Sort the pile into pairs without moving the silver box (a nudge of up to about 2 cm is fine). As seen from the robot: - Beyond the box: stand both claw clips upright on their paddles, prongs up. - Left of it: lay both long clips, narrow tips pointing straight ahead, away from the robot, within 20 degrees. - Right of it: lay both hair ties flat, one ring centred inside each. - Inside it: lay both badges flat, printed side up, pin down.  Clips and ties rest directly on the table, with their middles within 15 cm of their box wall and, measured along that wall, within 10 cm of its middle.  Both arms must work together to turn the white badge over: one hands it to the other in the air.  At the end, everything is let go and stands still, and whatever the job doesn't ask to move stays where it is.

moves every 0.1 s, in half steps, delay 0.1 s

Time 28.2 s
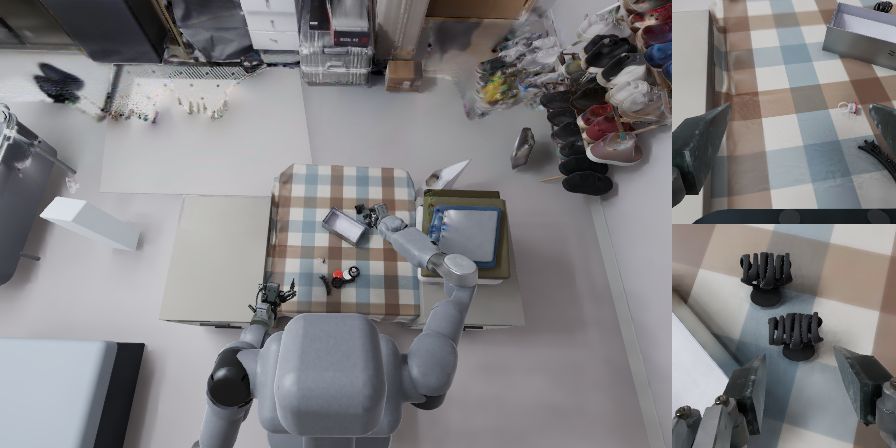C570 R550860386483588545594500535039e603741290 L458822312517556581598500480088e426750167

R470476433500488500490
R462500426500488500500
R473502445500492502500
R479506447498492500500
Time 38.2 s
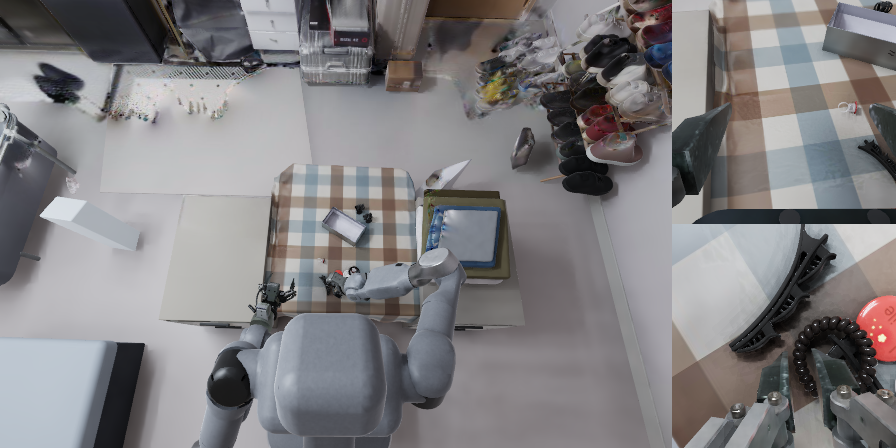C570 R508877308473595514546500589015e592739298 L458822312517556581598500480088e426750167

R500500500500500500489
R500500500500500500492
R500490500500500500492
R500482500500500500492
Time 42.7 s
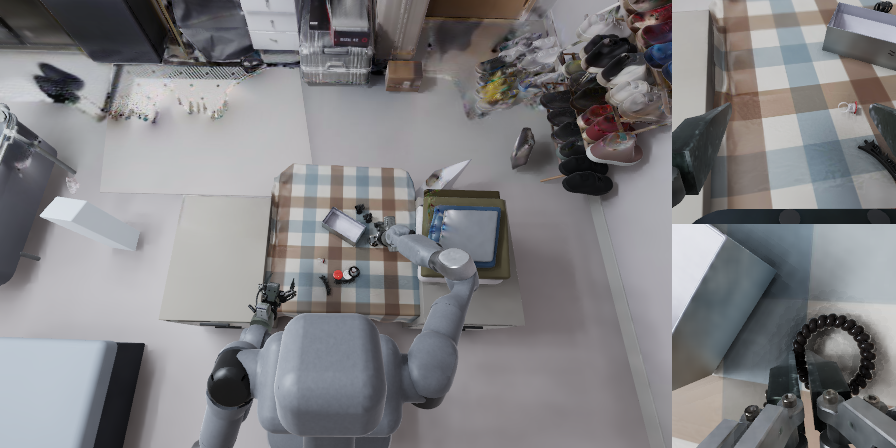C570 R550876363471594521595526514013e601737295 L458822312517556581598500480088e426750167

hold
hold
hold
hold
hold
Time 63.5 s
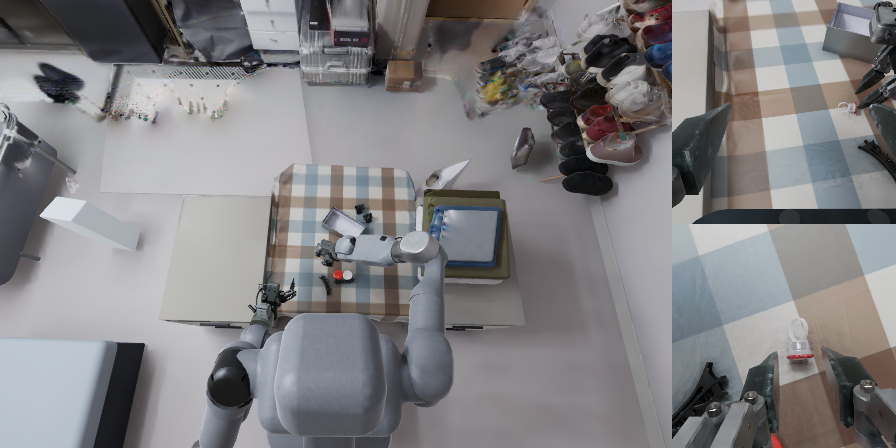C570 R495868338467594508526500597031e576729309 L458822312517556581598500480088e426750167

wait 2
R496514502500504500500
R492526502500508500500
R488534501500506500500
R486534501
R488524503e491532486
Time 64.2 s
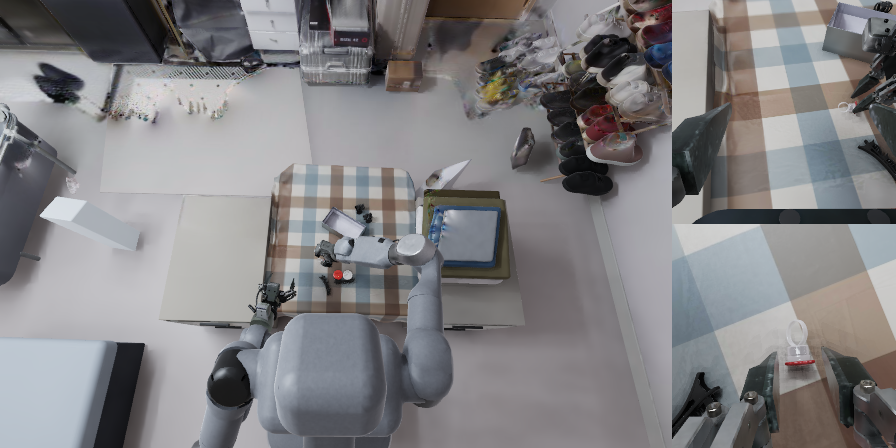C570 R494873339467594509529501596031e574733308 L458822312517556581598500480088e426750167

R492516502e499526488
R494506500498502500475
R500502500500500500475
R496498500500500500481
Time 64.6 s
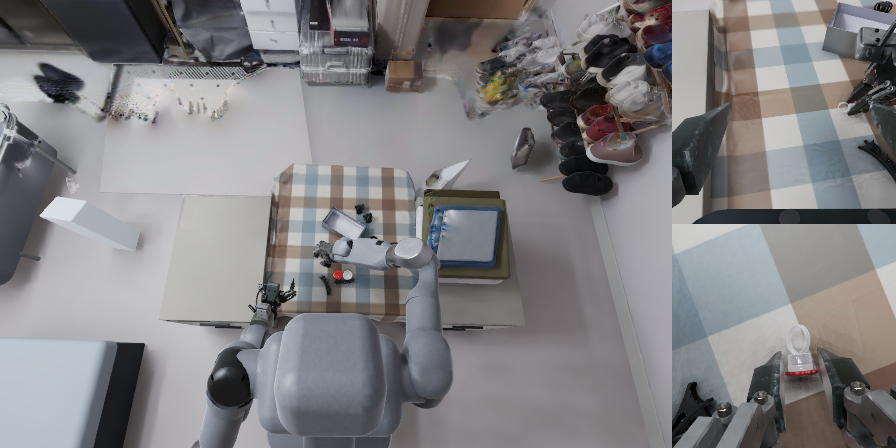C570 R493876339468594509529501596022e573737306 L458822312517556581598500480088e426750167

R496498500500500500490
R498478500500500500490e518494499
R496456500500500502490e530482502
R494440502
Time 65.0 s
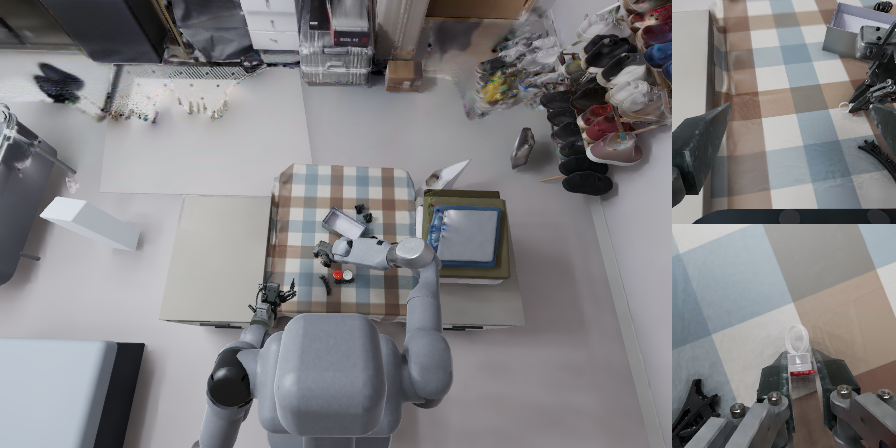C570 R493874339468594509529501596017e574736306 L458822312517556581598500480088e426750167

R496434506
R496458504
R496482504
hold
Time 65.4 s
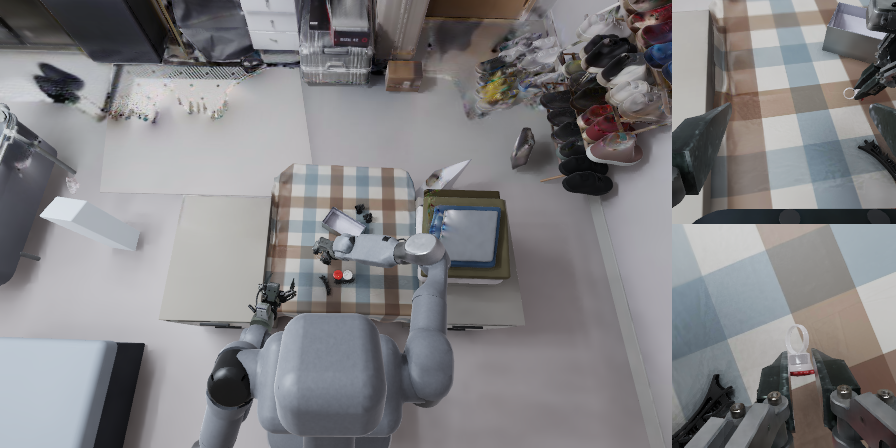C570 R493865339467594509530501596017e580731307 L458822312517556581598500480088e426750167

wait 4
R528500507
R559500511500498500490
R555502511
R553502509502498498490
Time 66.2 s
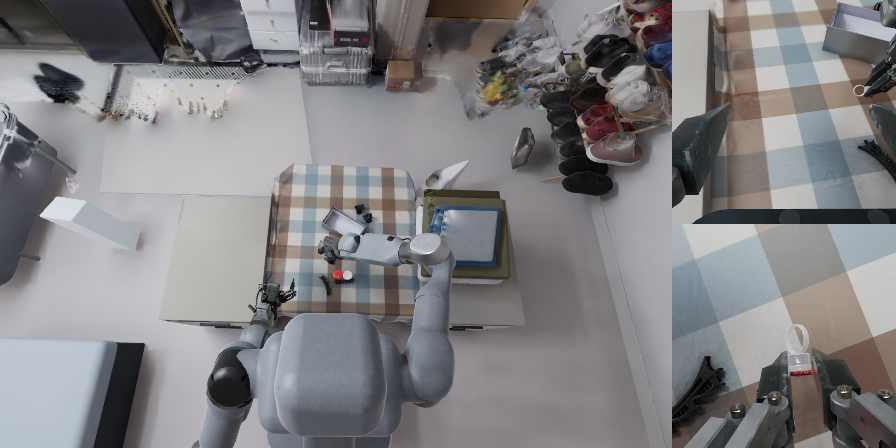C570 R499865340467594509529501596017e583729307 L458822312517556581598500480088e426750167

R556500507500496500490
R577502512
R559500513500498500490
R557500511
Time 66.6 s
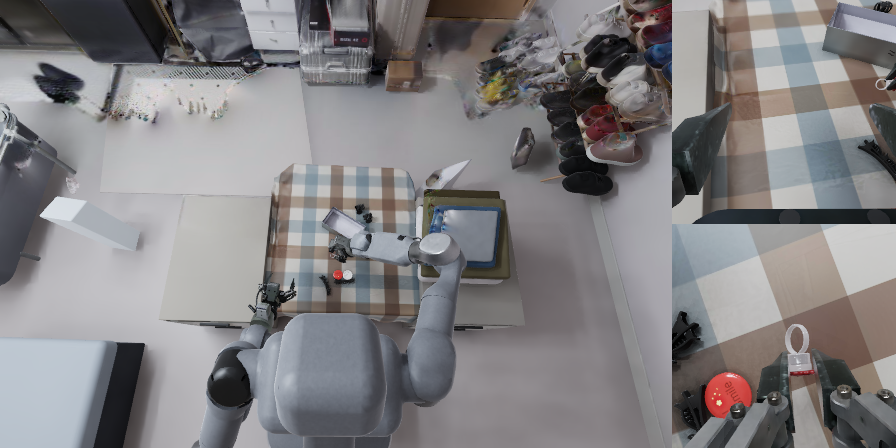C570 R510865342467594508527501596017e589727306 L458822312517556581598500480088e426750167

R565500513500496500490
R579502516
R559502513
R557502511502498498490
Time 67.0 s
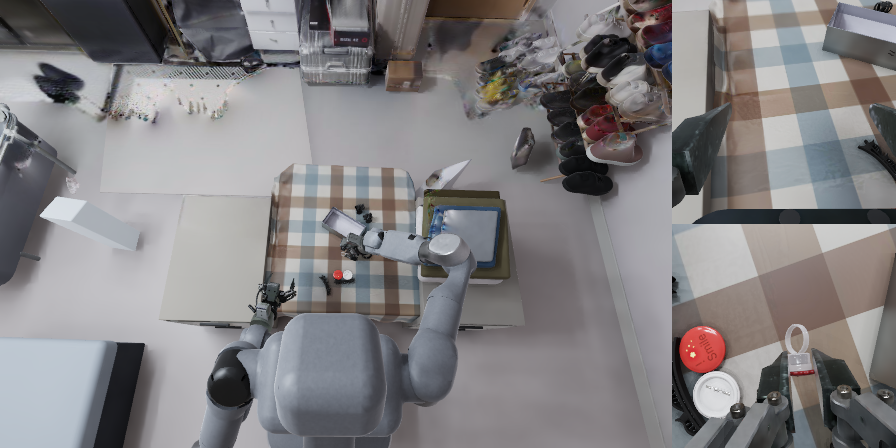C570 R522865344466594508525501597017e595724304 L458822312517556581598500480088e426750167

R563502511
R581502516e539498480
R561502513500500498490e531502482
R553510511500498500490
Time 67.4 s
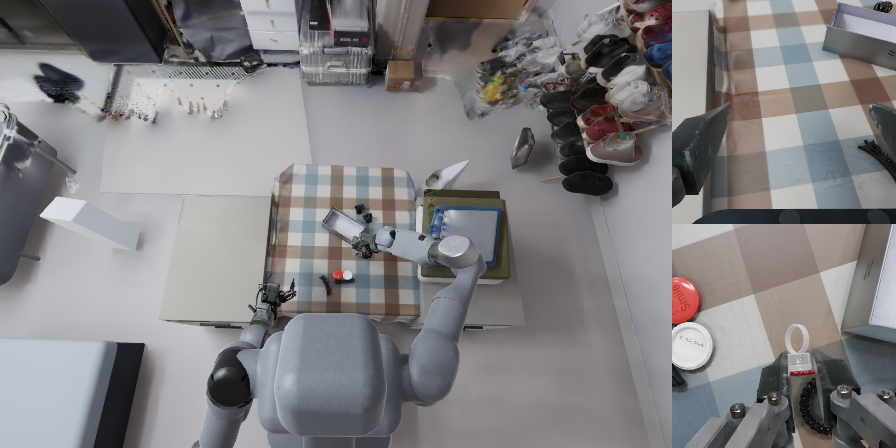C570 R535865346467594508523500597017e600722302 L458822312517556581598500480088e426750167

R546516508
R559522509
R550520505498498500490
R532514500
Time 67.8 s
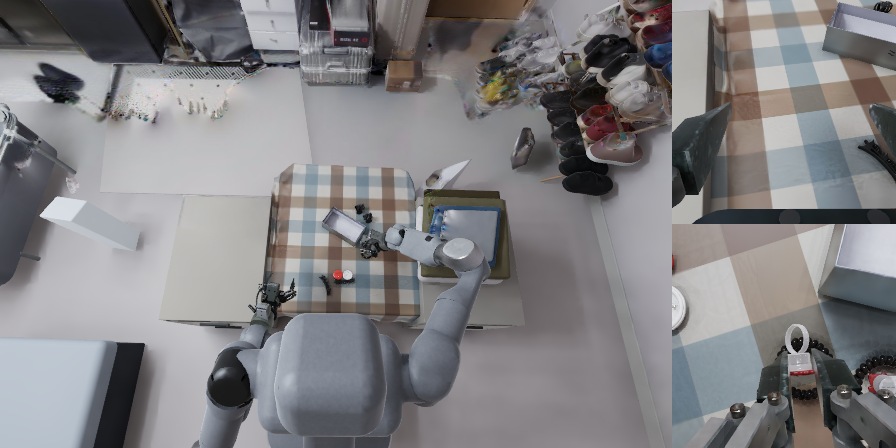C570 R544867348466594507522501598017e603723300 L458822312517556581598500480088e426750167

R518518501
R504522498
R500524496
R498522496
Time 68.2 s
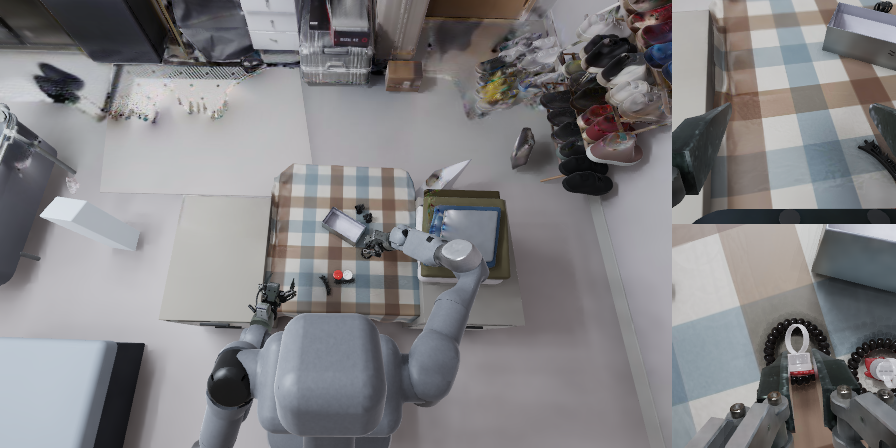C570 R547870349466594507521501598017e603726299 L458822312517556581598500480088e426750167

R500520496
R498518496
R498518498
R498514498
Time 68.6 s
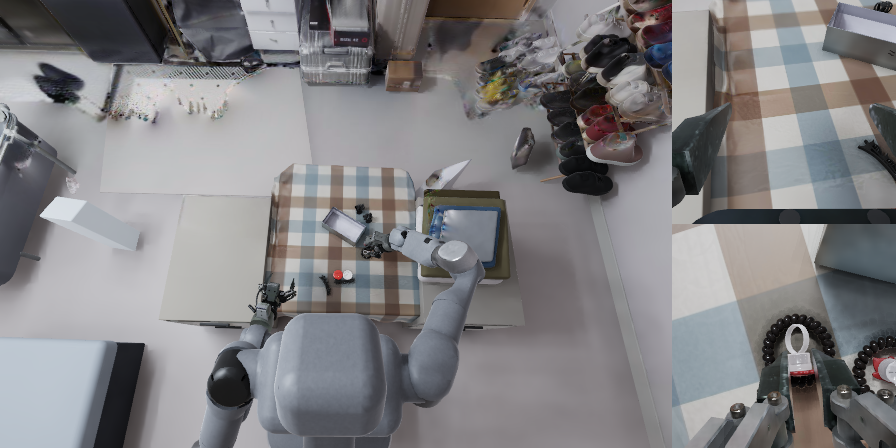C570 R547874348466594506521501598017e601728299 L458822312517556581598500480088e426750167

R498508498500500500514
R498504498500500500507
R496502498500500500505
R496502498
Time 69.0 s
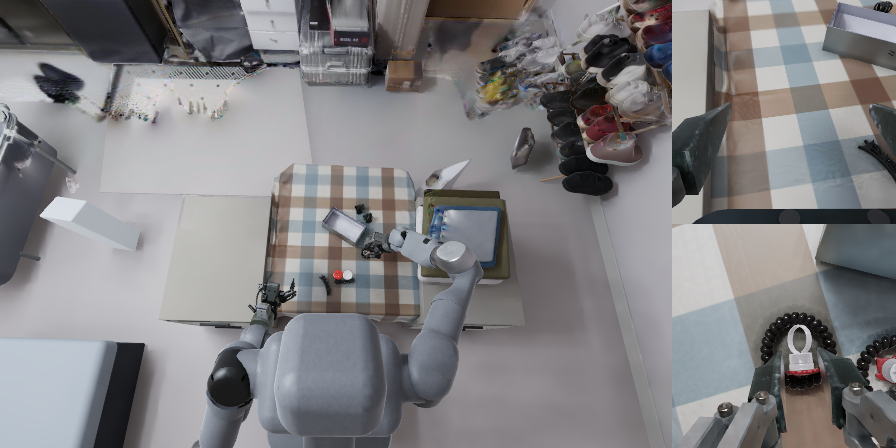C570 R548875348467594507521501598025e600729299 L458822312517556581598500480088e426750167

R496502498
R496502498
R496502498
R496502498
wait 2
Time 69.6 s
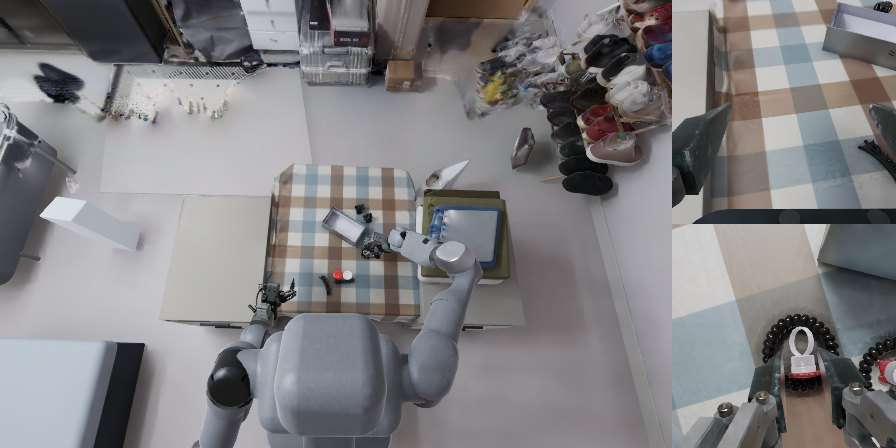C570 R547875348467594506521501598025e600729299 L458822312517556581598500480088e426750167

hold
R508476498500502500500 L504504500498508502460
R514454497502504500500 L510508501498516502460
R516446503504518504500 L514514505496528504460
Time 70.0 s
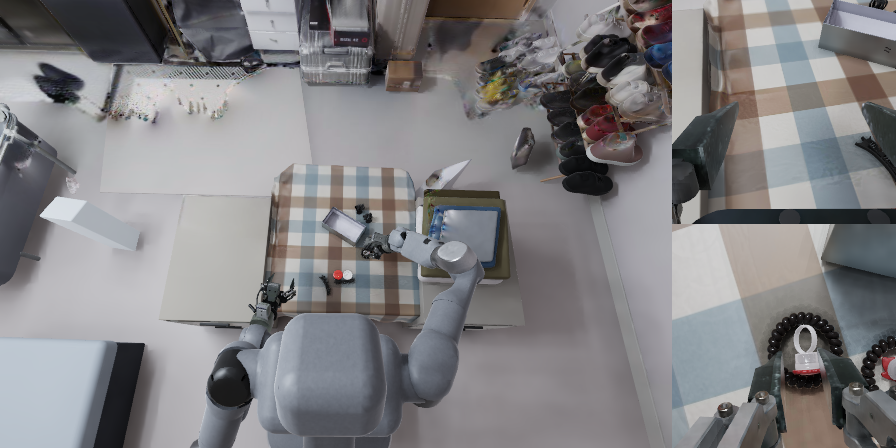C570 R548873347467594507522501598025e602728298 L459823311520556580597500476071e424750168

R510452501506532506500 L516520505496536506477
R507456490506536508500 L515520509496538508488
R503454484504534508500 L516522507494538508495
R509442481504534508500 L516522507494538508500
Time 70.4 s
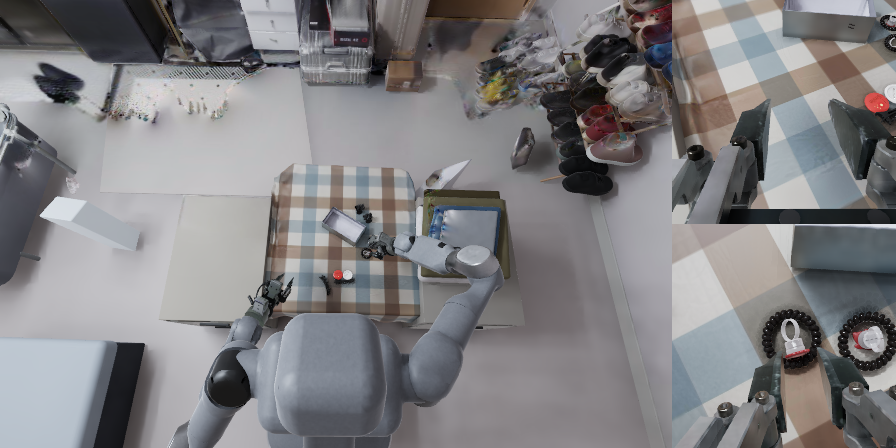C570 R551864347466592518543498590025e613722293 L463826312537560571588502453039e411751177

R511432479506536508500e571480434 L518522507494538506500
R513428475506536508500e572482426 L520524507494540506500
R510428469507536510500 L518524507496540506500
R508434470507534510500 L518524507496540508500
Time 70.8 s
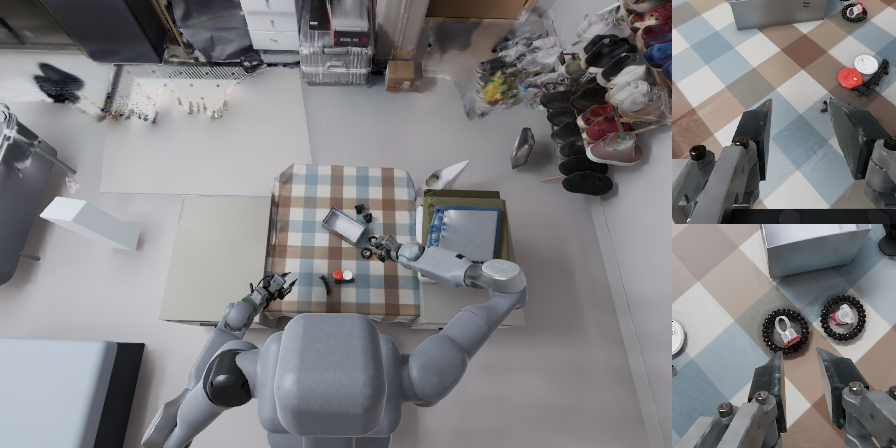C570 R554852344469590531565496576025e626718281 L467830312552564556571503430038e398753190

R510440471504534508500 L518524505494538508500
R510438471504534508500 L518522507494538506500
R512432471506534508500 L518524507494538506500
R505456478504520506500 L509516510498524506500
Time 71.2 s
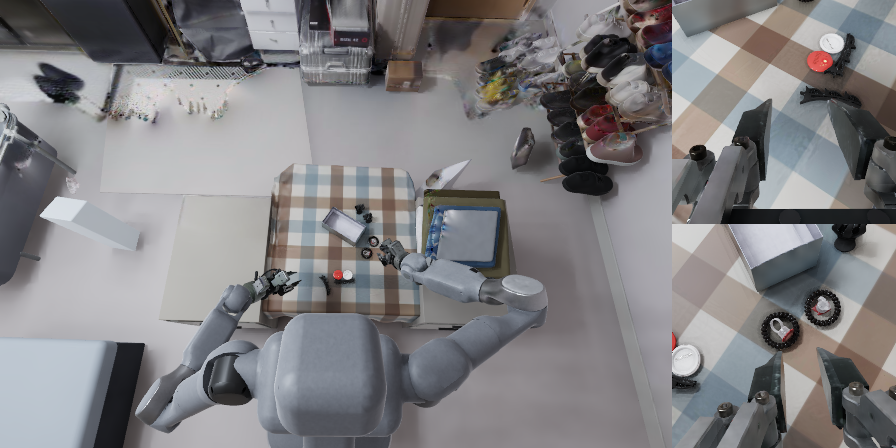C570 R557840340474587542582497557025e634715270 L472835313563569537548503413038e391755206

R501468482504520506500 L509516510498524504500
R507468488504530506500 L516522501496534506500
R505478486504534508500 L515524509496538508500
R500490492506534508500e501526484 L519522509494538506500
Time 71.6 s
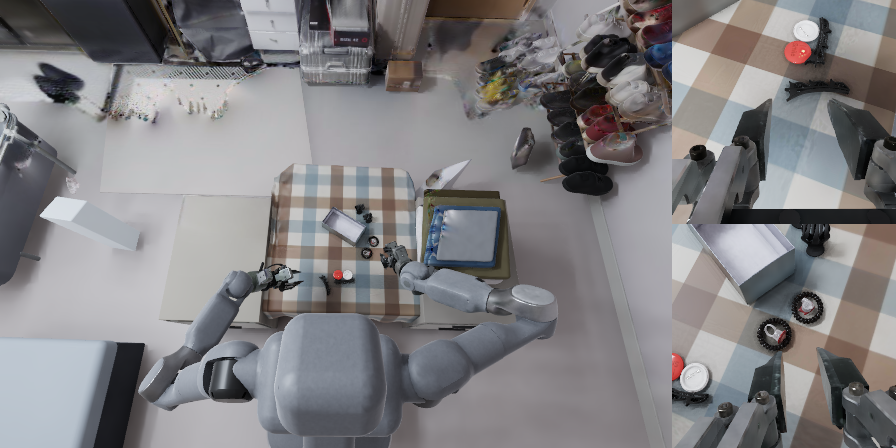C570 R559833337480584550592499540025e637714264 L475838313566572521528502404038e389757219

R498508494504526506500e496532494 L519524509496538506500
R492518496502518504500 L523526511500538506500
R496514498500510502500 L522528509502538508500
R498506500 L524530509504540508500
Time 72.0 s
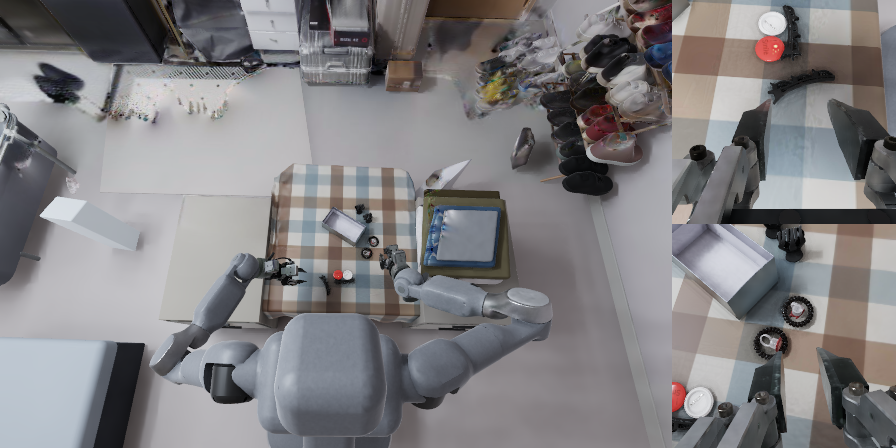C570 R559834337486582555597501523025e636718263 L479843314566575501500501400038e392761235

L527530511504540508500
L524532509504538508500
L524530509504538508500
L522532507502538508500
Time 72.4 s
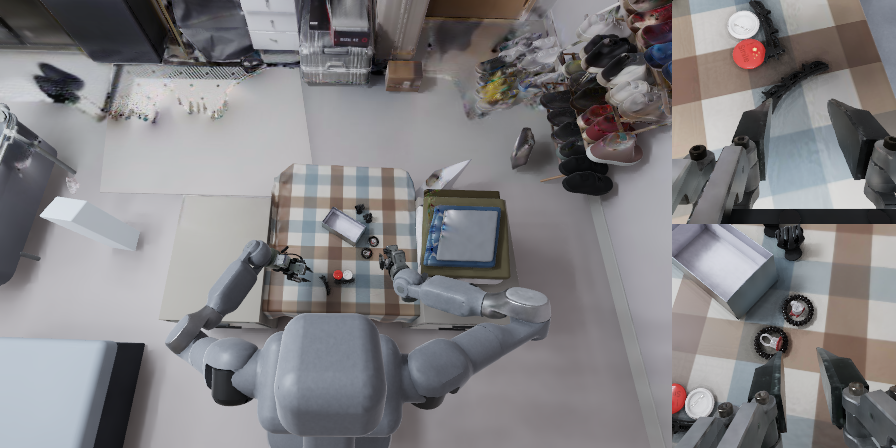C570 R559834337486582555597501522025e636719263 L484849315560579486472504404038e399765249

L527534511504538506500e538500582
L529540510504540508500e541494584
L526544509505540510500
L530544506504540508500
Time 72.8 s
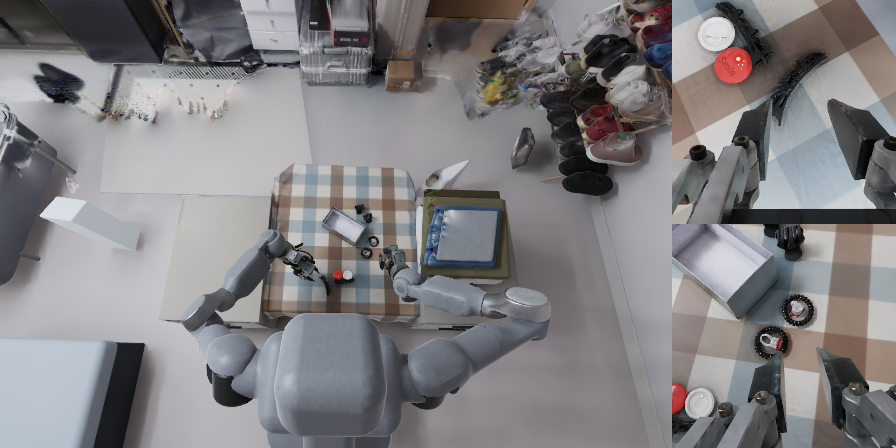C570 R559834337486582555597501522025e636719263 L490856316550582473446505416038e407766264

L514528503502522504500
L510524503500522506500e527486551
L508528504502530508500e533480560
L514518507504524506500
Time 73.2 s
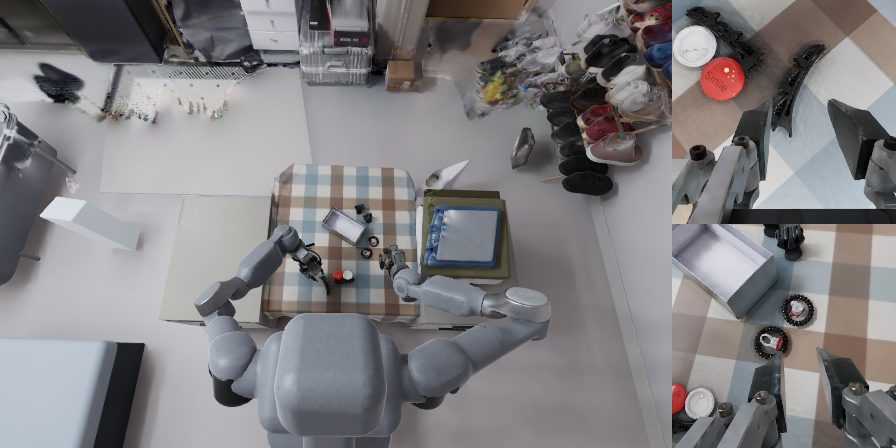C570 R559834337486582555597501522025e636719263 L494862317540584465429504429038e415765274

L506518504502522506500
L500522502502526506500
L510516503502524504500e528480545
L502514502502524506500e524474545
